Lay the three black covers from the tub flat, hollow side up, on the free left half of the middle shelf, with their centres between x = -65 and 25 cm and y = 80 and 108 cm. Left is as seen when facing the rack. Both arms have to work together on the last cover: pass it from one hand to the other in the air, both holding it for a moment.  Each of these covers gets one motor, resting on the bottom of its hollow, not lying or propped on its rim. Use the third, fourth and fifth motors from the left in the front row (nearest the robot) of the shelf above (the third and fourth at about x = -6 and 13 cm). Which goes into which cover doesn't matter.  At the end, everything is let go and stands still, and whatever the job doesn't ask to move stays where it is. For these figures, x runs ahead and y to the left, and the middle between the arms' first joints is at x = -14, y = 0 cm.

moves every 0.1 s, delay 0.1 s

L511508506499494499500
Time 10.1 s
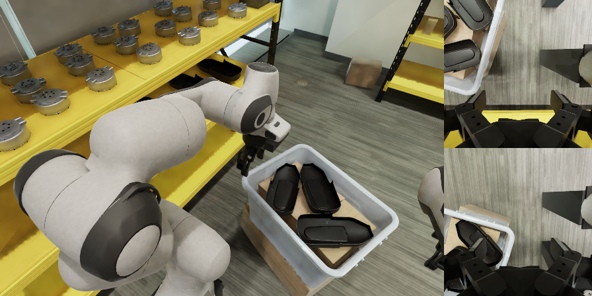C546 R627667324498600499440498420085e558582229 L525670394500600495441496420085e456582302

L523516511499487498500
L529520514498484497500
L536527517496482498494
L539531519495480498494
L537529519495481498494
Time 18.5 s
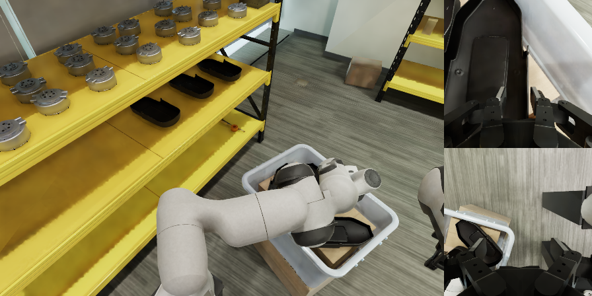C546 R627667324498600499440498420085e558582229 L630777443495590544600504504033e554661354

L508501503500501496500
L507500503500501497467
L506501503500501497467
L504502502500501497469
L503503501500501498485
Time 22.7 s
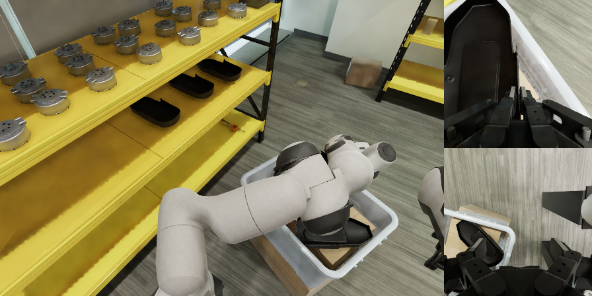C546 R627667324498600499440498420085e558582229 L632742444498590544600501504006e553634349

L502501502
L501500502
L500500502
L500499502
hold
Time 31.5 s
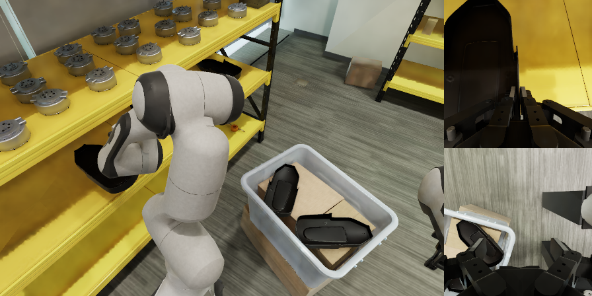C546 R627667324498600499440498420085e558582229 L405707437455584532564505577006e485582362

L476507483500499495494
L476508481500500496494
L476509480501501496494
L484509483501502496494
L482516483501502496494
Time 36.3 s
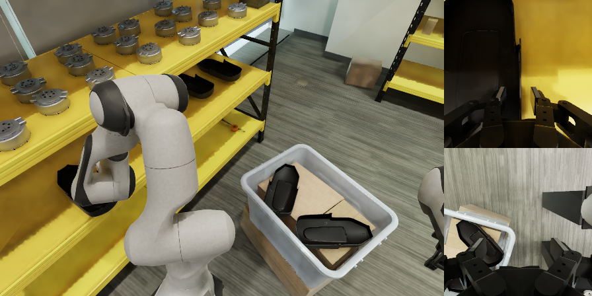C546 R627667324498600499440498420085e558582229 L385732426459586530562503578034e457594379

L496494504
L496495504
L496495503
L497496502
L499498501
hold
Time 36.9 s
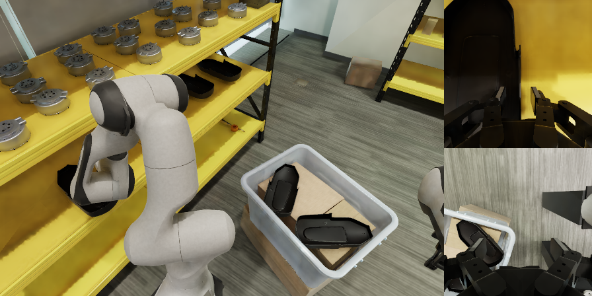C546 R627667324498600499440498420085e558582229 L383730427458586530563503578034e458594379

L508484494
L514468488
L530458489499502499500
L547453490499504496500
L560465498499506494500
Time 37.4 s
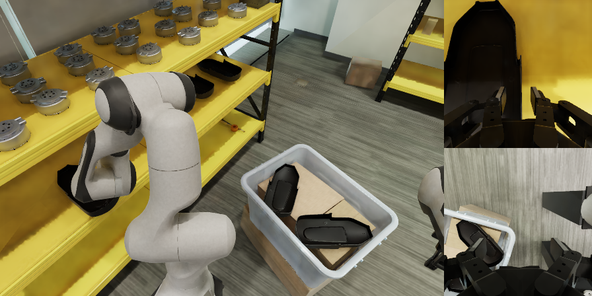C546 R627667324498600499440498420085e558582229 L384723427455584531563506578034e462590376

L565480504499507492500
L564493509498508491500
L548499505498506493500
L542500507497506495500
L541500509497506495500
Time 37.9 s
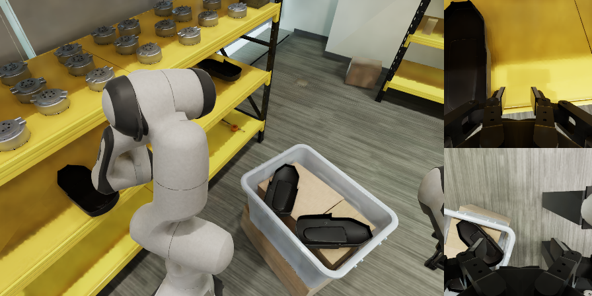C546 R627667324498600499440498420085e558582229 L403715432461586534569502572034e473582363

L546499512497507495500
L540500509498507495500
L542500509498507494500
L542500509498507494500
L546500510497508493500
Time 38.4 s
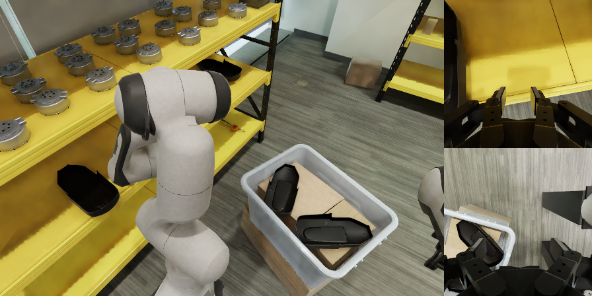C546 R627667324498600499440498420085e558582229 L417713438465587535574502567034e480581361

L540500508498507494500
L541500510497507494500
L541500511497507494500
L545500514497507494500
L538500513498506494500
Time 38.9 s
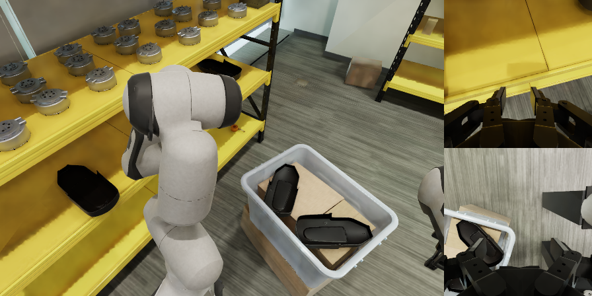C546 R627667324498600499440498420085e558582229 L433713444472589536580501560034e485580358

L539499513498507494500
L539499513497507494500
L544499515497507494500
L538500513498506494500
L539500512498507495500
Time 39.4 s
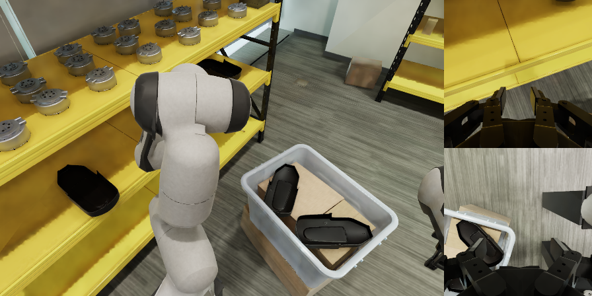C546 R627667324498600499440498420085e558582229 L447712451477590538585499553034e488580356

L541502511498507495500
L547502512497507494500
L541503510497506495500
L543503509498506495500
L544503508498506495500
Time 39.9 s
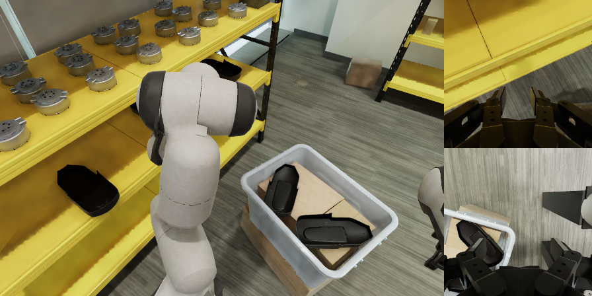C546 R627667324498600499440498420085e558582229 L460712455482590539589498546034e490580356

L547505508498507495500
L539504506498505496500
L538505506498505496500
L538506505498506497500
L543508506497507497500
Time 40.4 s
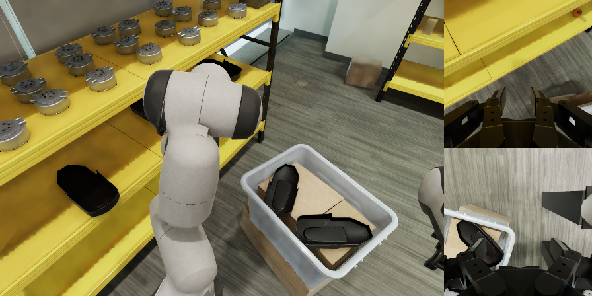C546 R627667324498600499440498420085e558582229 L477713458489591540593495536034e493581356

L535507504497505498500
L536508504498506498500
L536510503498506499500
L540513503498507500500
L532512503499506501500
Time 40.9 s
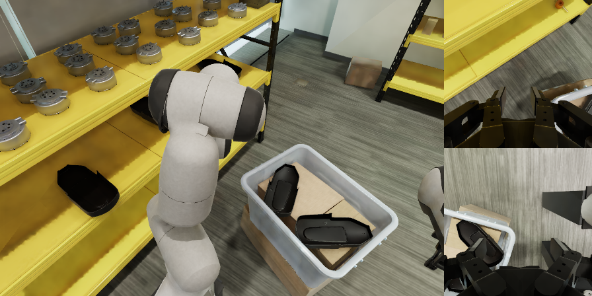C546 R627667324498600499440498420085e558582229 L492714459495591540596492529034e495581357

L532514503499507501500
L533515503500507502500
L537516503501508502500
L530514504501507502500
L532516502501507502500
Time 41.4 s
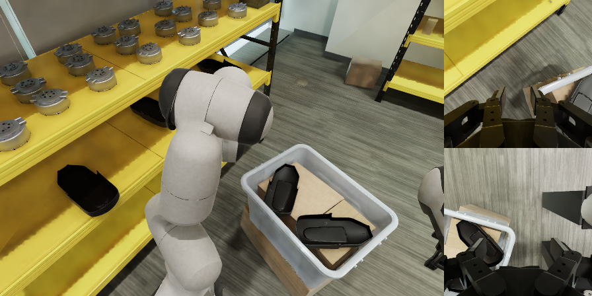C546 R627667324498600499440498420085e558582229 L509718458500591540598492518034e499583359

L533518501501508502500
L538519500502508502500
L531517501502507502500
L532518500502507502500
L533519499502507502500
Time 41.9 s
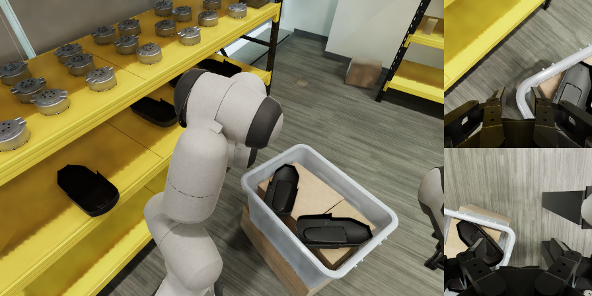C546 R627667324498600499440498420085e558582229 L521722456503591542599492510034e504586360

L538521497502508502500
L532518498502507502500
L534520497502507502500
L536521496503507502500
L541522494503508501500
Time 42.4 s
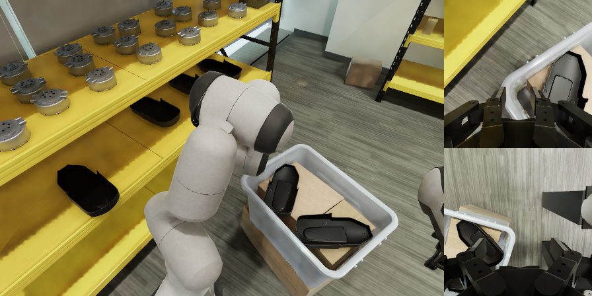C546 R627667324498600499440498420085e558582229 L534727453506590543600494500034e511589362

L535520495502506501500
L536521494502506501500
L537521495503506501500
L542522494503507501500
L535520495503506501500
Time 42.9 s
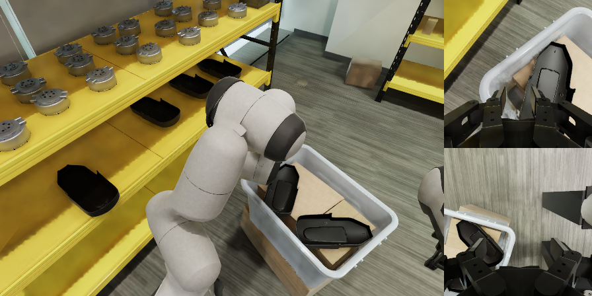C546 R627667324498600499440498420085e558582229 L548732449509589544599495489034e518594362

L537521495502506501500
L538522495503506501500
L542523494503507501500
L535520495503506500500
L537521494503506501500
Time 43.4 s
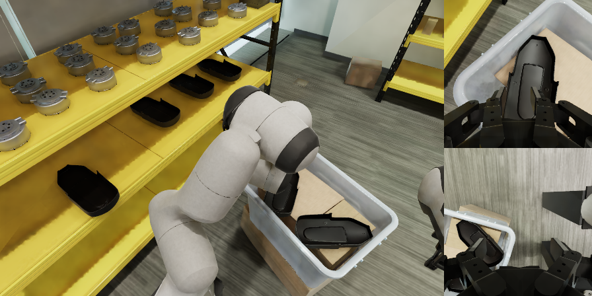C546 R627667324498600499440498420085e558582229 L562737445512588546598497480034e527600361

L538522494503506501500
L541522494503507501500
L536520496502506501500
L532519497502505500500
L526518499502505500500
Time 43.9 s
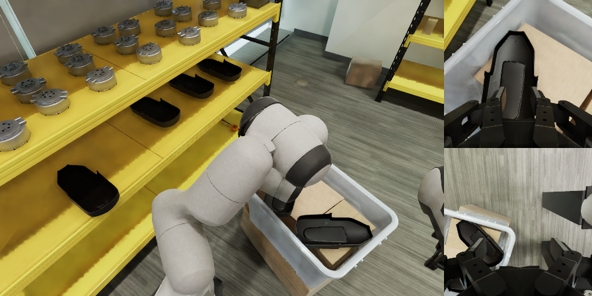C546 R627667324498600499440498420085e558582229 L576743441516587546596498471034e534606358

L523516499502504500500
L520514499502504500500
L518513499502503501500
L516511500502503501500
L513510501
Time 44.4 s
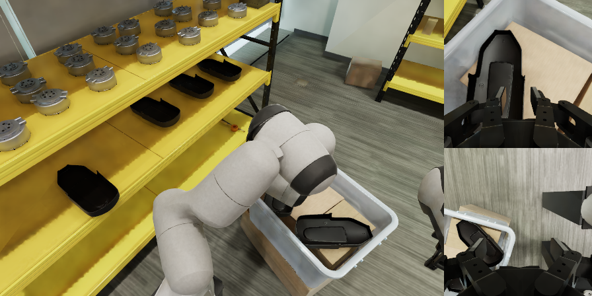C546 R627667324498600499440498420085e558582229 L583747439518587547594499466034e539611357

L511509502
L509509503501502501500
L509509502
L507508503
L504508503
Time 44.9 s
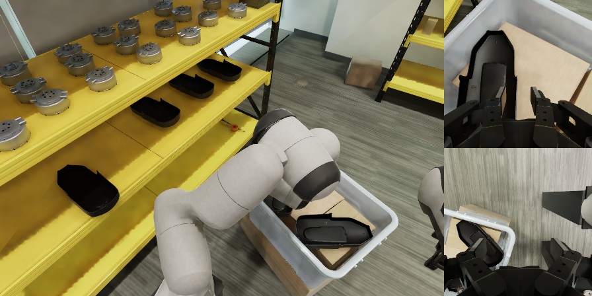C546 R627667324498600499440498420085e558582229 L587748438519586547593499464034e541613356

L502507503
L500506503
L500506503
L500506503
L500506502
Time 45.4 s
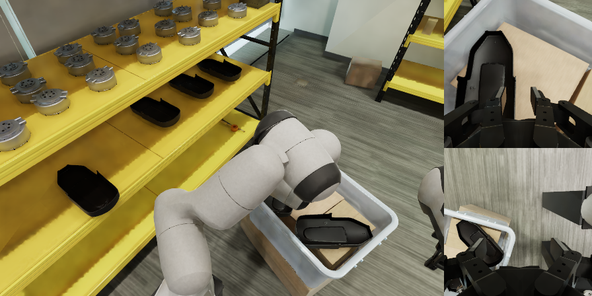C546 R627667324498600499440498420085e558582229 L588748438519586548593500464034e541614355

L501505502
L501503501
hold
hold
hold
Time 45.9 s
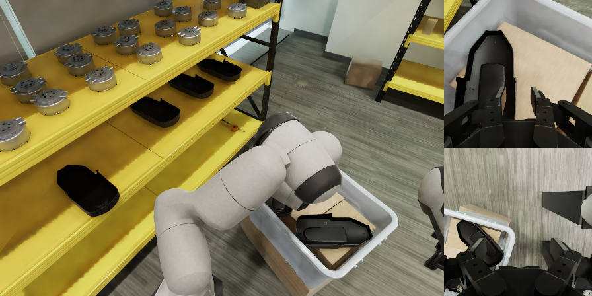C546 R627667324498600499440498420085e558582229 L588750439518586548593500464034e542616356

L499499499
L499498499
L499498499
L499498499
L499498499
L499498499
L497513498500501499500
L495528497
L493538497
L493548499503501499500
L495553501504502499500
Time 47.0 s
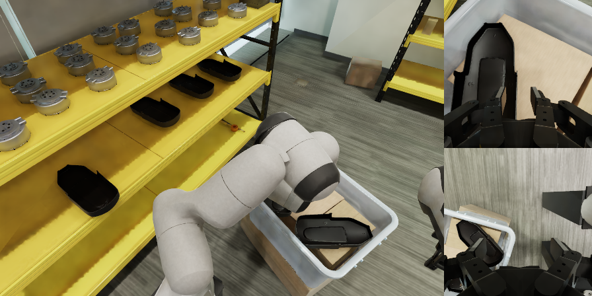C546 R627667324498600499440498420085e558582229 L586755437518587546593500464034e543618358

L498553502504502498500
L502553502503502497500
L505551503503502497500
L507545504502502497500
L509539505502502497500
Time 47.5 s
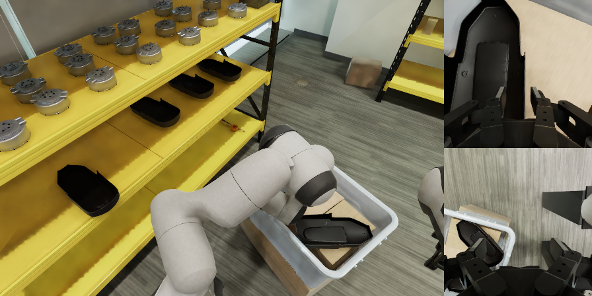C546 R627667324498600499440498420085e558582229 L583773437517587547593502463034e546632364

L509527504502501496500
L509516504502501496500
L508508503502501496500
L507503502502501496500
L507502501502501496466
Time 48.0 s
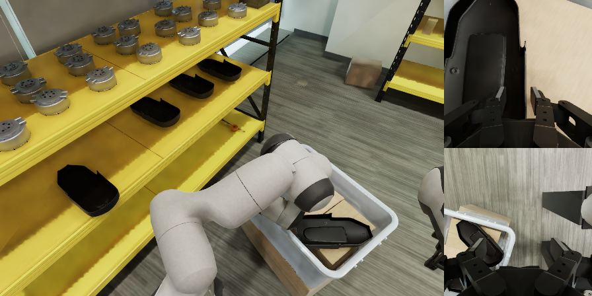C546 R627667324498600499440498420085e558582229 L583780437517586548593502463034e548640366

L506503500501501497466
L504504500501501497469
L503504500500500498484
L501504500500499498494
L501503500500499499494
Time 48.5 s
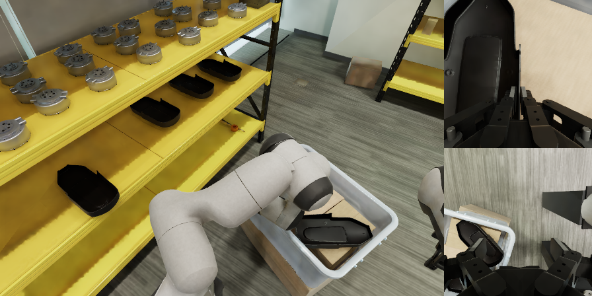C546 R627667324498600499440498420085e558582229 L585780438520585549592501461006e547641367

L500503500500499499494
L500503500
L500503500
L500503500
L500502500
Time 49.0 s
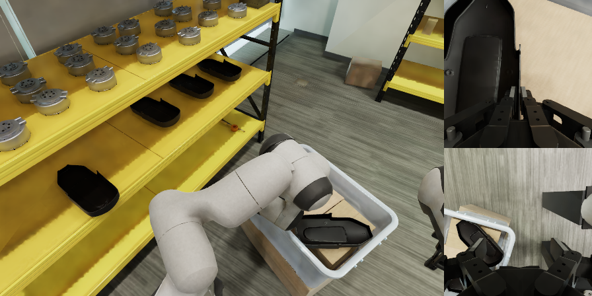C546 R627667324498600499440498420085e558582229 L585780438521585549592500462006e547641367

L500488500
L499474500
L499453500
L498432500
L495416498
L490428495498500503494
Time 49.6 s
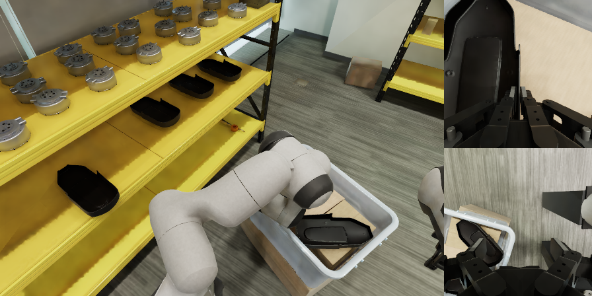C546 R627667324498600499440498420085e558582229 L588774439523583550593497463006e546636366

L486425490498501505494
L484424487498502506494
L484419486498502506494
L485436484498501505494
L485454482497501504494
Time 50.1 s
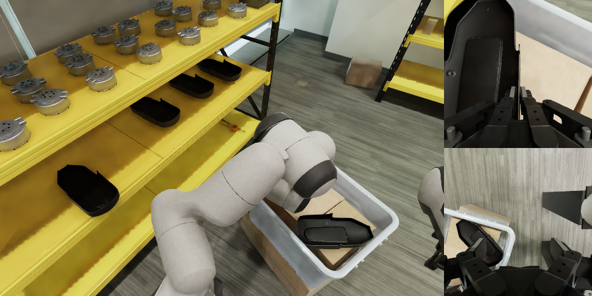C546 R627667324498600499440498420085e558582229 L589748442522583551593498463006e542618361

L484474482497501504494
L482487485498501504494
L483491488498501504494
L485490489499501504494
L489489490499502503494
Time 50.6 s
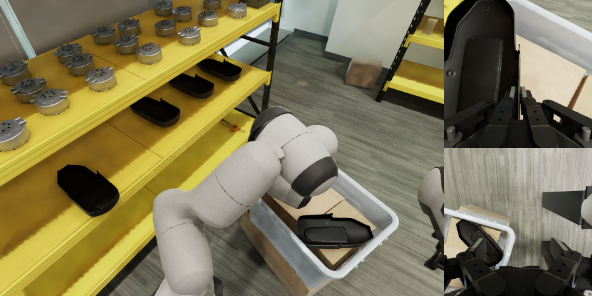C546 R627667324498600499440498420085e558582229 L587745440521584550593498463006e539611357

L494488492
L497490494
L498494498
L499498501
L500502502
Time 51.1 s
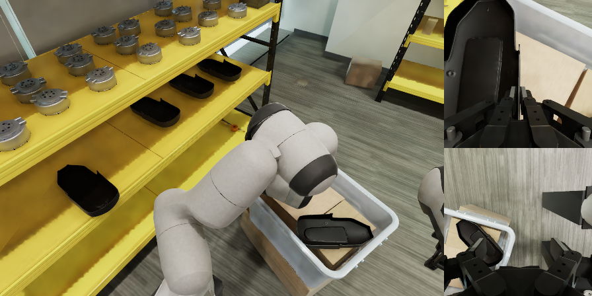C546 R627667324498600499440498420085e558582229 L585741437520585548592500462006e537608355

L501504502
L502505502
L502504503
L502504503
L502504503
L502504503
L502503503
L503502503
L503501503
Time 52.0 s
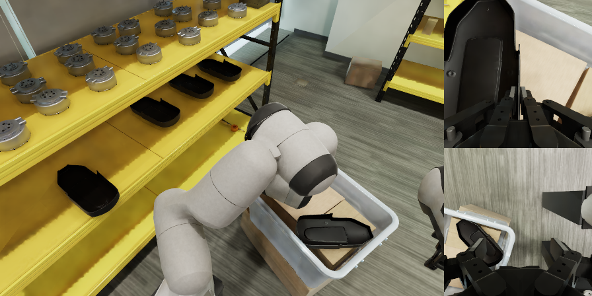C546 R627667324498600499440498420085e558582229 L584742437520585548592500462006e537608355

L503500503
L502500502
hold
hold
hold
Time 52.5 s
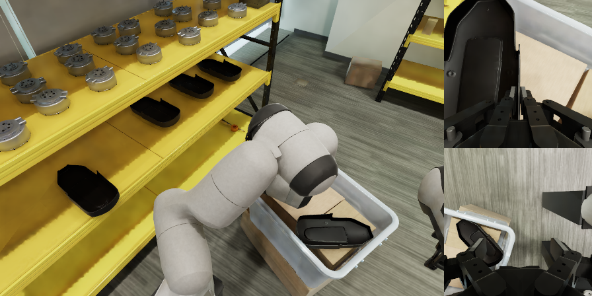C546 R627667324498600499440498420085e558582229 L585742438520585548592500462006e538608355

hold
hold
hold
hold
L485493502500497500494
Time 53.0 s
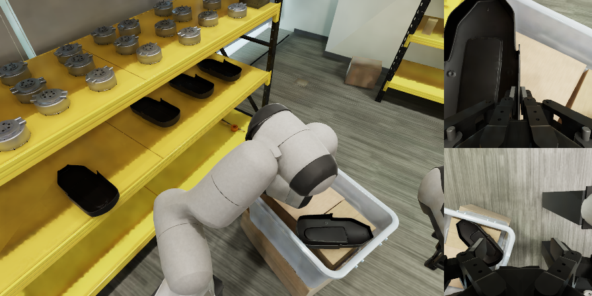C546 R627667324498600499440498420085e558582229 L585742438520585549592500462006e538608355

L472487504500494501494
L459481506500492502494
L461480503500493502494
L459475500499493502494
L458472496499493502494
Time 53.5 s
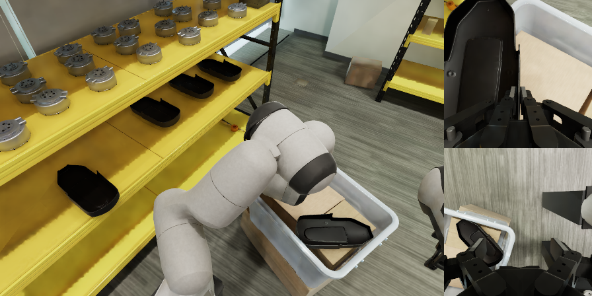C546 R627667324498600499440498420085e558582229 L576740443516584551595501469006e536607355

L455470495499493502494
L461474493498495502494
L460475492497494502494
L458475493496493502494
L455474493496493502494
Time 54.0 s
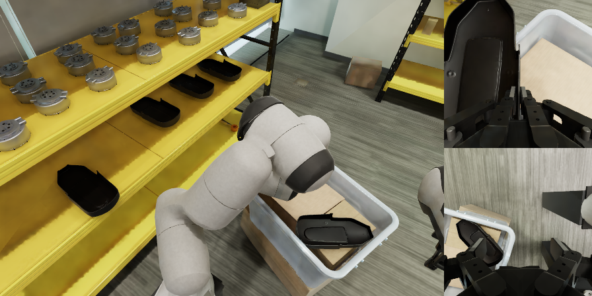C546 R627667324498600499440498420085e558582229 L563732446509583555598504478006e533601352

L463478491496494501494
L462479491496494501494
L460479491495494501494
L456478492495493501494
L464481490495494501494
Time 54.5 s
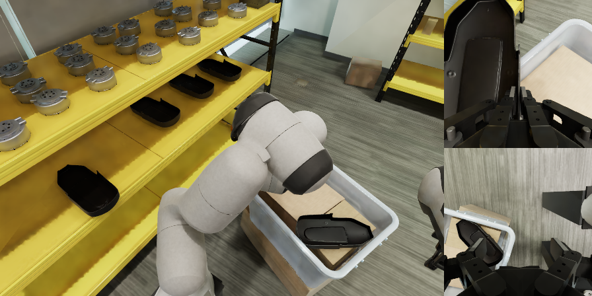C546 R627667324498600499440498420085e558582229 L548725449501582557599506488006e530597348

L464482490495494500494
L463482489495494500494
L458481491495493500494
L465485490495494500494
L464485490495494499494
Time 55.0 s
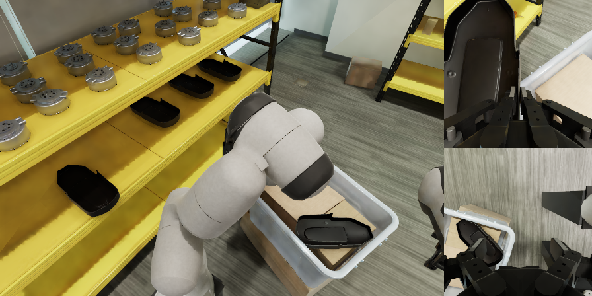C546 R627667324498600499440498420085e558582229 L534717452494582557600509498006e527593342

L464486490495494499494
L459485491495493499494
L466489489495494499494
L465489489495494499494
L464489490495493499494
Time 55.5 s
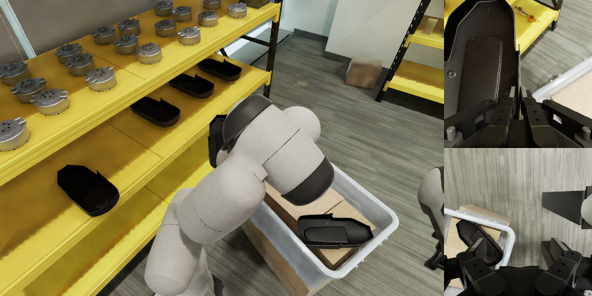C546 R627667324498600499440498420085e558582229 L520709455487581557599511507006e526591337

L459488492495492499494
L465491492495493499494
L462493492495493500494
L460494492496492501494
L455493492496491501494
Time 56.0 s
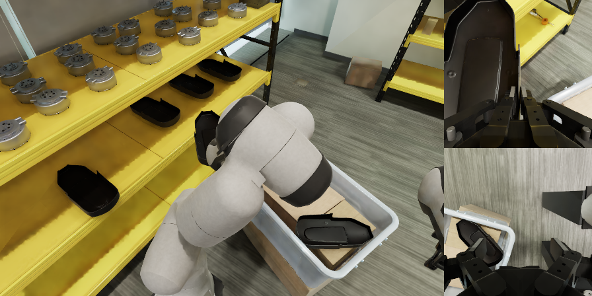C546 R627667324498600499440498420085e558582229 L507703456483582555598510516006e523589335

L461495492496492502494
R498509511500498501495 L459497491497491502494
R496518522501495502495 L457498491497490502494
R494526533501493503500 L452499490497489502494
R494526533501494504500 L458501490497490501494
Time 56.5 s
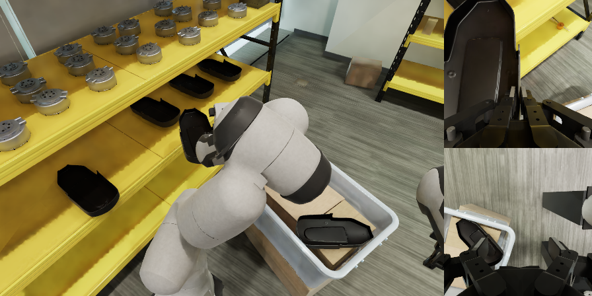C546 R626669326498600499442498419080e560581231 L492698458476582553596510527006e523589335

R493529537501493505495 L455503490497489501494
R494530539501493505495 L453505490497488500494
R494530544502492505495 L448507489496486500494
R496524538502494504500 L456507489496488500494
R496524540502493504494 L456509488497487499494
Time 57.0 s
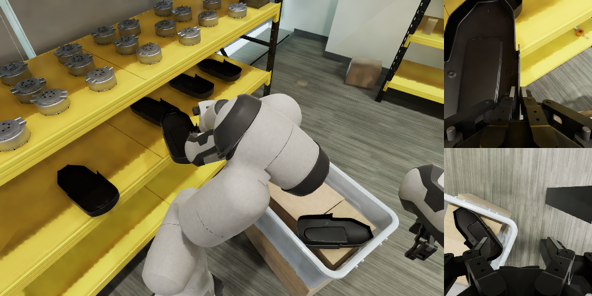C546 R624679335494600500448497415075e567577239 L477698458470581550592510538006e523589338

R496524543502493505495 L456511487498487499494
R495526546502492505500 L452513487498485498494
R496523541502494505500 L461513487498487498494
R496525542501493505495 L460515488498487498494
R496526544502493505495 L461516488499486498494
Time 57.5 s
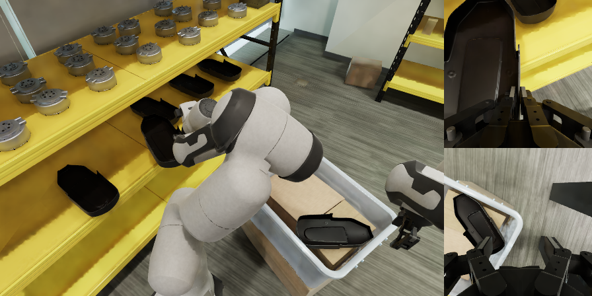C546 R622687346490600501455496411069e575575250 L461699456464582545586510551006e522590345

R495528547502492505500 L458518489500485497494
R496524541502494504500 L466516491500487497494
R496526542502494504495 L464516492500487497494
R496527544502493504495 L464516492501487496494
R496529547502492505500 L460517492501486496494
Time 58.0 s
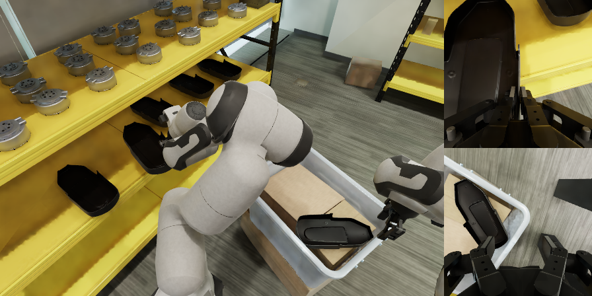C546 R619696357486599501462496407062e582575264 L446704453458582539577510563006e519591354

R497525541502494504500 L468515492501488496494
R496528543502494504495 L467515494501488495494
R496529544503494504495 L467515495502487495494
R495531547503493505495 L463517496502486495494
R496526541503494504500 L470514497502489495494
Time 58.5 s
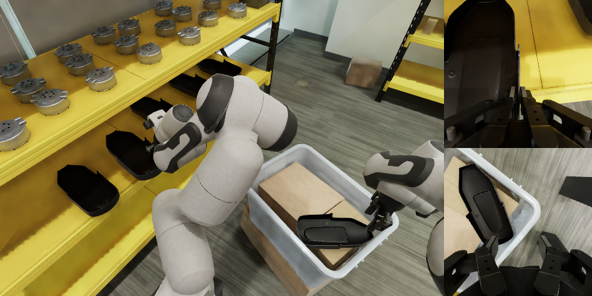C546 R617705368483598501470495405055e587577277 L431709451453582533567508574006e514593365

R496528544502493504494 L472513502501492496494
R496530546503493504495 L475511507501494497494
R495533550503492505500 L476511511501495497494
R496527542503494504500 L483509510501497497494
R496529543503494504495 L482511511
